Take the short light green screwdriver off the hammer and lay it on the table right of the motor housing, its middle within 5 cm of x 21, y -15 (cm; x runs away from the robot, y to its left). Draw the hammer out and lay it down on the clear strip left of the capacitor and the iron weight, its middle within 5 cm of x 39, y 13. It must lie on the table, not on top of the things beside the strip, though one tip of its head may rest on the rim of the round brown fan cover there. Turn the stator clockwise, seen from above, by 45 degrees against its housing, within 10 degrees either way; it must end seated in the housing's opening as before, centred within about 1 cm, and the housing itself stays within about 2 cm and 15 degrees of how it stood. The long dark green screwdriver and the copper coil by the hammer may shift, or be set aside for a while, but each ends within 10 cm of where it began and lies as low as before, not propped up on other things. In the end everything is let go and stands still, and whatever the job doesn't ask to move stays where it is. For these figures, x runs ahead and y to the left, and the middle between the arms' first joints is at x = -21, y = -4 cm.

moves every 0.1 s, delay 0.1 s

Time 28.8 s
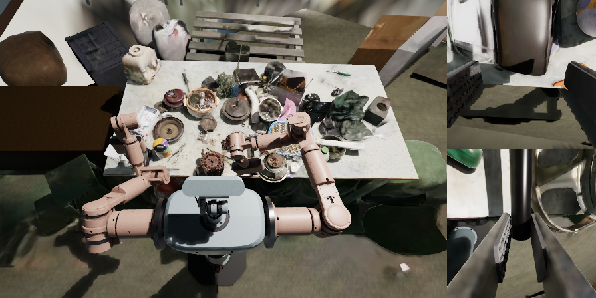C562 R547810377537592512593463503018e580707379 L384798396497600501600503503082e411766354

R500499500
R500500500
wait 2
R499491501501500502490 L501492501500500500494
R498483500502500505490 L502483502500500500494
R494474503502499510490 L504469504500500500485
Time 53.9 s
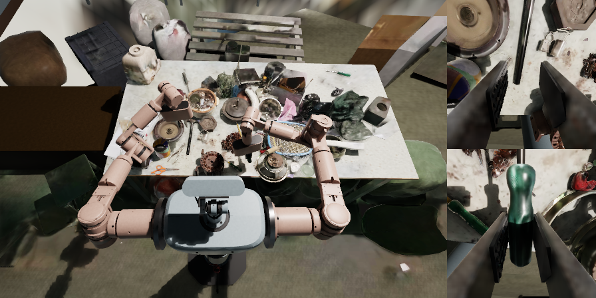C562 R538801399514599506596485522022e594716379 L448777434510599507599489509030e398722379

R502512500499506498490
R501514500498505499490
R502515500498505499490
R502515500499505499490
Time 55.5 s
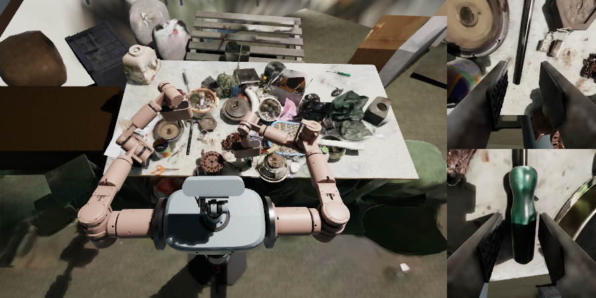C562 R541819400519598498598481505033e589726378 L448777434510599507599489509030e398722379

hold
hold
R499494500
R498487500
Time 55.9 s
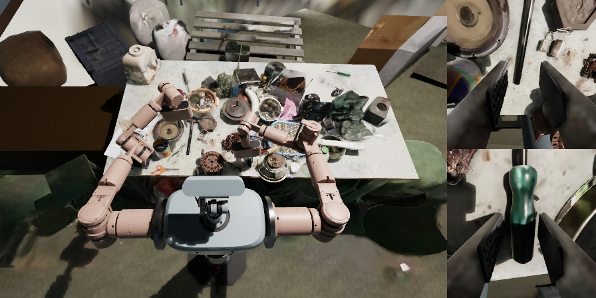C562 R541819400519598498598481506032e589726378 L448777434510599507599489509030e398722379

R494478503
R491471505501500501500
R488470508502500503500
R488472510502500504500
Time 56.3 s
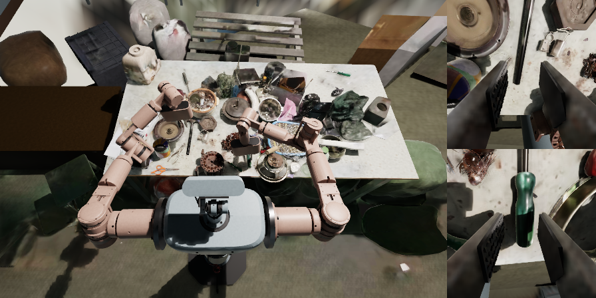C562 R539812400518598498598482506032e588723378 L448777434510599507599489509030e398722379

R491479509502501503500
R493485507
R496493503
R498498501
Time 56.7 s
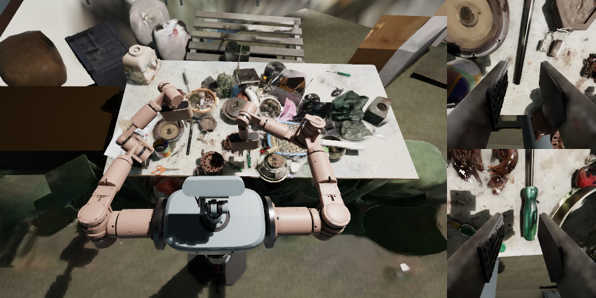C562 R535803404514599500599486504032e588718379 L448777434510599507599489509030e398722379

hold
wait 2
R493510499500499508500e515511499
R480524497499499520500e537529494
R479525497499501522500e540533492
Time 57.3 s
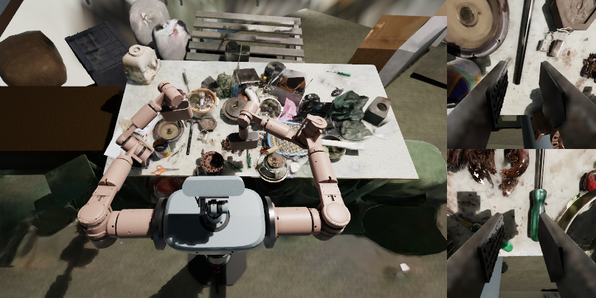C562 R531804404506600501600494506032e590719379 L448777434510599507599489509030e398722379

R493514497499502511500e523519494
R500504498
hold
hold
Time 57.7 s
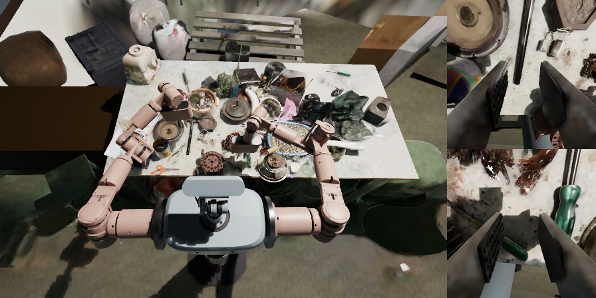C562 R528810403491600499600509504032e599727377 L448777434510599507599489509030e398722379

hold
R500506500500500500480
R500512501500500500480
R500515500500500500493
R500510499
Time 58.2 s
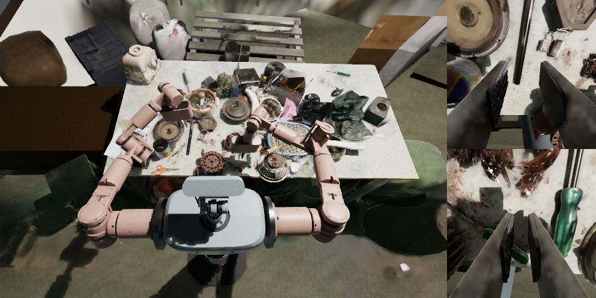C562 R528812403491600500599509504013e599728377 L448777434510599507599489509030e398722379

R500510500
R500512501
R500515500
R500510500
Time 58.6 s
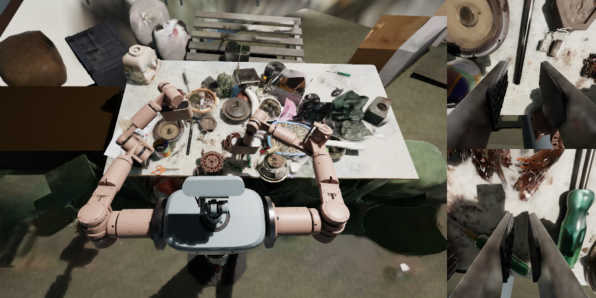C562 R528816403491600500599509504013e599730376 L448777434510599507599489509030e398722379

R500505504
R500503508
R500502509
R500501509
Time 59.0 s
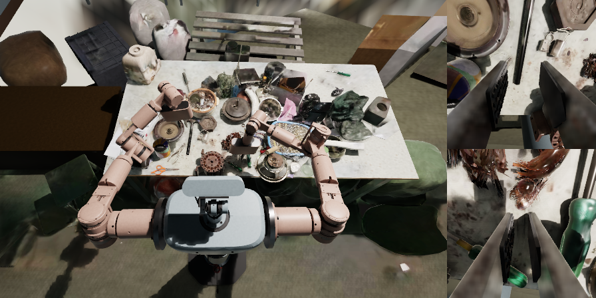C562 R528819405491600499600509505013e598732376 L448777434510599507599489509030e398722379

R499500510
R499500510
R500494503
R500488497
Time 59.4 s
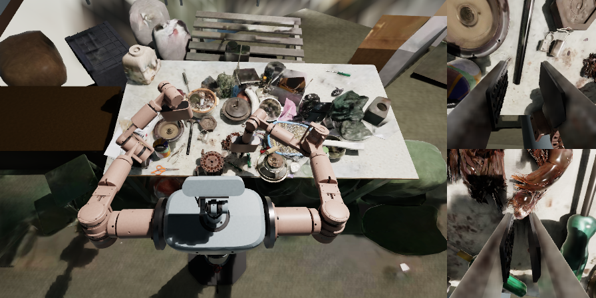C562 R528820408491600499600509505013e596731376 L448777434510599507599489509030e398722379

R502473499
R505460502
R507450506
R508445509
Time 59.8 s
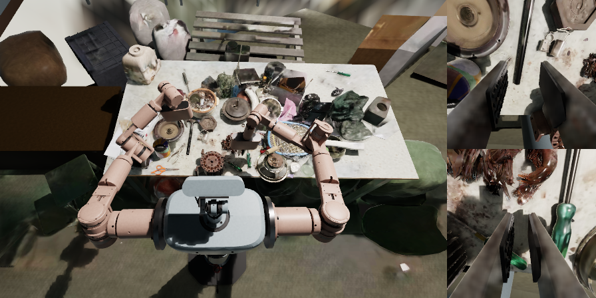C562 R528810408491600499599509505013e597727377 L448777434510599507599489509030e398722379

R508446509
R507450508
R505463506
R504474505
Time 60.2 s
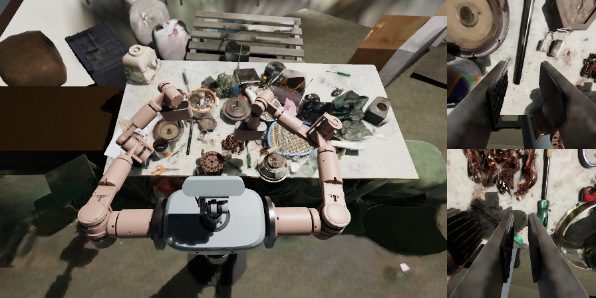C562 R531787411491600499599509505013e599714379 L448777434510599507599489509030e398722379

R502487503
R501496501
hold
hold
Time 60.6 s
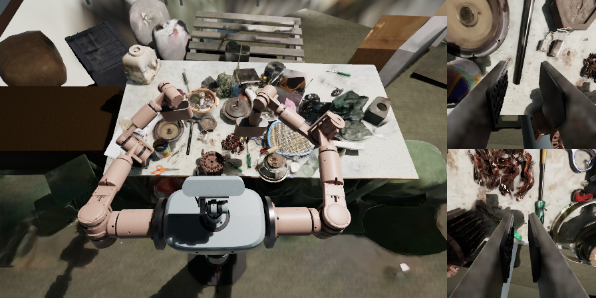C562 R532783412491600499599509505013e599711379 L448777434510599507599489509030e398722379

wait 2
L503501498e502499500
L510501492499499500500e506500500
L520501484498497501500e512501500
L531502476497495501500e518501499
L537502469497495501500e521502498
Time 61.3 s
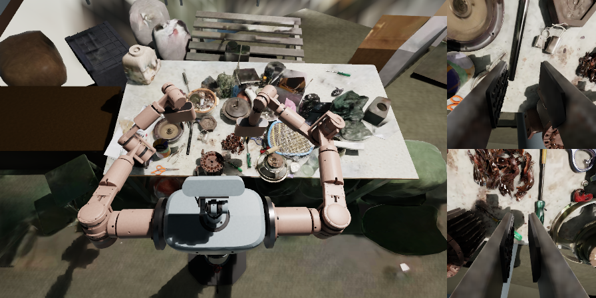C562 R532783412491600499599509505013e599711379 L453777430509599506598490514030e402722379

L541503462497495502500e523504497
L543503457498494503500e526504496
L542502453498494503500e527504495
L539501451498494502500e526503494
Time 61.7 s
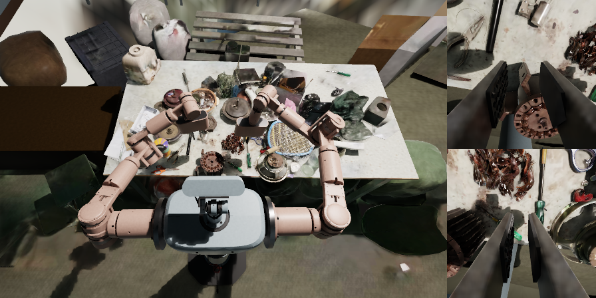C562 R532783412491600499599509505013e599711379 L470778415506600503596494526030e411723378

L535501452498494502500e525503494
L530501454499495503500e525502493
L525501458499496503500e523501494
L520500465500497502500e518501494
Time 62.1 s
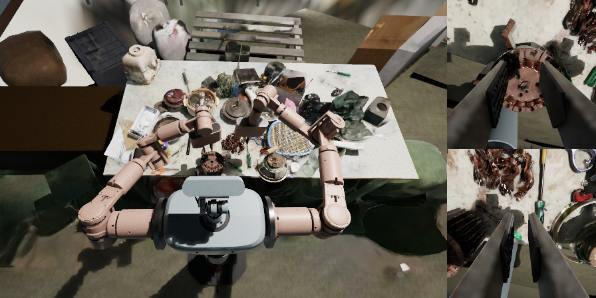C562 R532783412491600499599509505013e599711379 L483779396502600501593498536030e421724375

L514500474500498501500e513501496
L508500484500499501500e508501497
L503500494e504500499
hold
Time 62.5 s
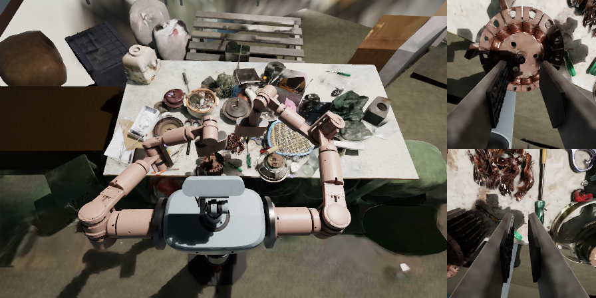C562 R532783412491600499599509505013e599711379 L489779387500600501592499539030e426724374

hold
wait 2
L499506500
L499512501
L498513502e503520494
